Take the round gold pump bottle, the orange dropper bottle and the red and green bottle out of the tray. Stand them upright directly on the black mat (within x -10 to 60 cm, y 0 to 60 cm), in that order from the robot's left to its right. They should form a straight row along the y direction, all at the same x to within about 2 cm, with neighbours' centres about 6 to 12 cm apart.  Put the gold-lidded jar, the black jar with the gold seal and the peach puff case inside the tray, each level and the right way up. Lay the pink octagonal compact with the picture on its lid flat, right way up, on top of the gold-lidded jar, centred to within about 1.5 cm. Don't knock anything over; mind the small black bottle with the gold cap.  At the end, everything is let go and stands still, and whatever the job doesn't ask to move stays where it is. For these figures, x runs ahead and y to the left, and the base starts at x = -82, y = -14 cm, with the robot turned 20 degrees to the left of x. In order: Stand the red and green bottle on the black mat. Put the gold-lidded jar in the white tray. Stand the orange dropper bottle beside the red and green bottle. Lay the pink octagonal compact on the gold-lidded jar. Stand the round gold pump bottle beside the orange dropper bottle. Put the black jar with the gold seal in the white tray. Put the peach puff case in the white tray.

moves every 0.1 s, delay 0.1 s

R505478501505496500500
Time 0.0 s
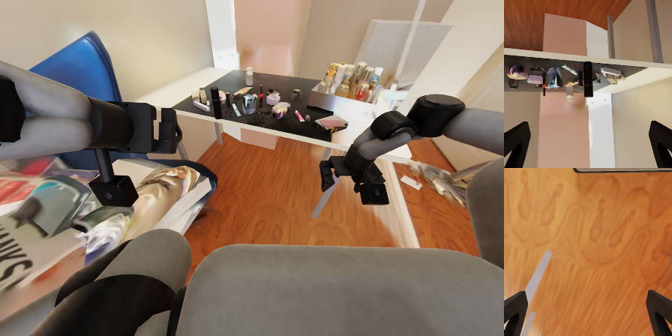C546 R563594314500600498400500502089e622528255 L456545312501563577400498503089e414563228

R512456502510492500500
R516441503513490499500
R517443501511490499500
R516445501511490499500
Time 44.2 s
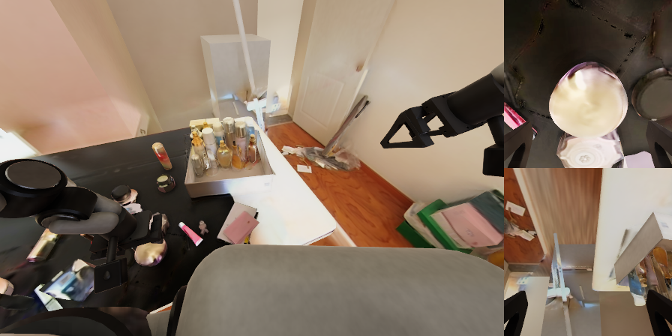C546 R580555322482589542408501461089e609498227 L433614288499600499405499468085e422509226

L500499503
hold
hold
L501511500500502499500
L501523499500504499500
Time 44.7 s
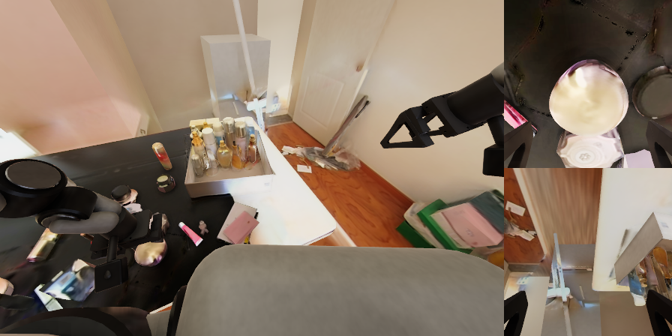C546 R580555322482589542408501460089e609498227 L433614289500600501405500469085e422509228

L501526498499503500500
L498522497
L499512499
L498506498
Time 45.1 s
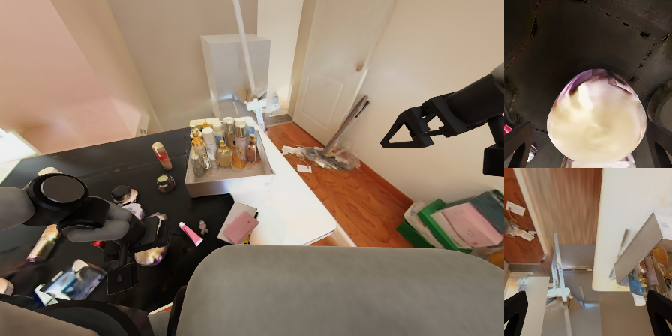C546 R580555322482589542408501461089e609498227 L434622289500600501404500471085e421510233

L498502499499500500495
L498502498499500500495
L498501498499500500490
L499501499499500500490
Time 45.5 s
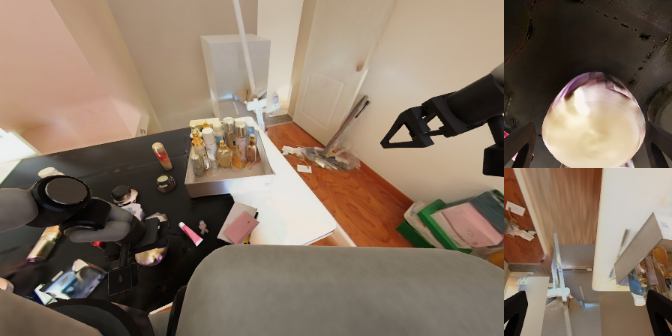C546 R580555322482589542408501461089e609498227 L434623289500600501404500472079e421510234

L499501499499500500490
L500501498499500500490
L499501499500500500495
L499501498500500500495
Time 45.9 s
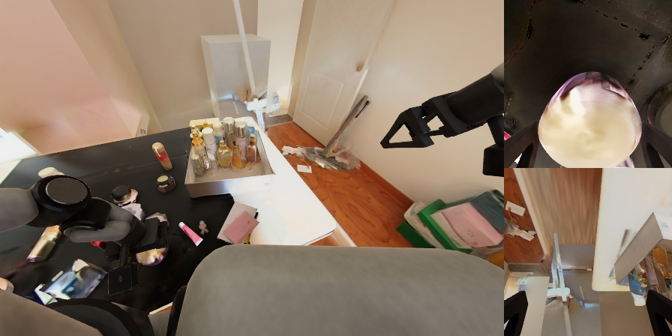C546 R580555322482589542408501461089e609498227 L434623289500600501404500472075e421510234

L501494496499500500495
L501488494499500500505
L502484491
L502483493
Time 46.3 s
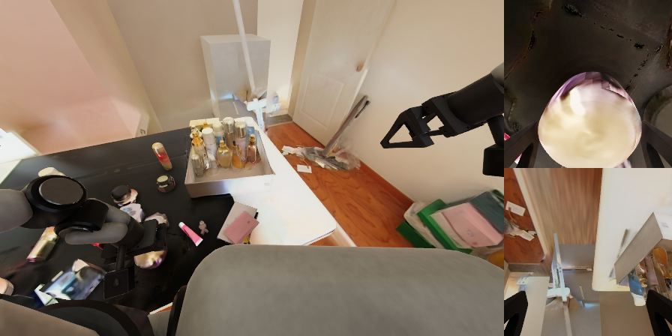C546 R580555322482589542408501461089e609498227 L434621286500600499404500472075e421510231

L504486488
L505489484
L504487488
L502485493
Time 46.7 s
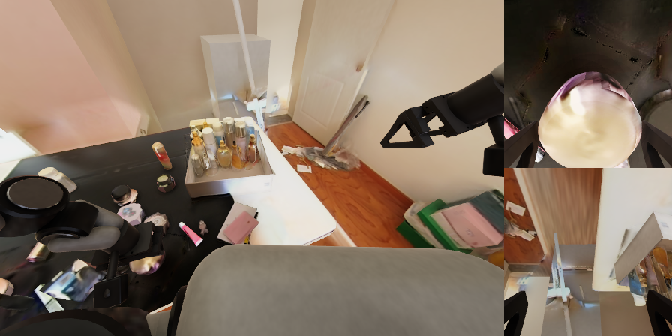C546 R580555322482589542408501460089e609498227 L436616281501600499404501472075e423510222

L499477515
L498471532e495491517
L497480525
L499498502
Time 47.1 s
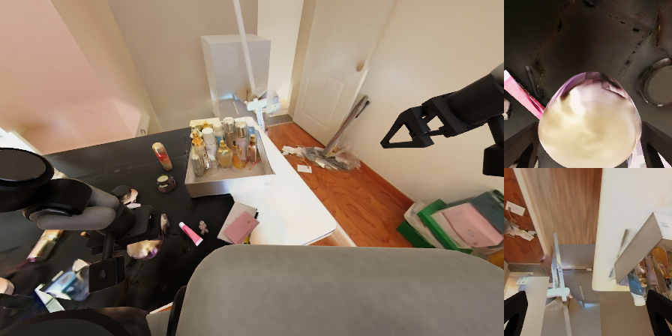C546 R580555322482589542408501461089e609498227 L436606290500600503404501472075e423509221

L501506489496500499500
L499500497
hold
hold
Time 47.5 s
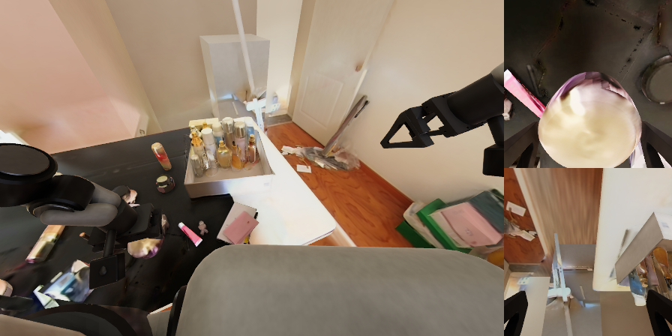C546 R580555322482589542408501461089e609498227 L437607289501600500404501473075e423509223

hold
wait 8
L498487520
L496475540
L498474547
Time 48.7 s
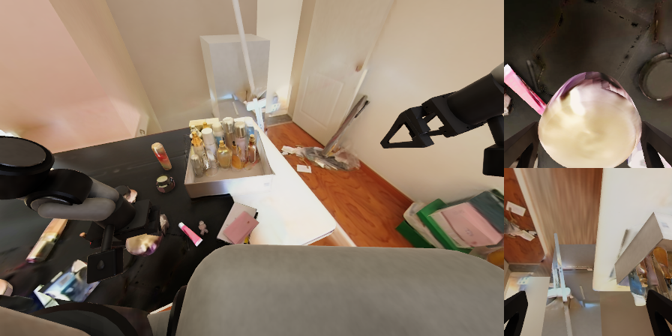C546 R579555322482589542408501460089e609498227 L435604293501600500404501471075e422508226

L503483535
L504486530
L502490522
L505490523
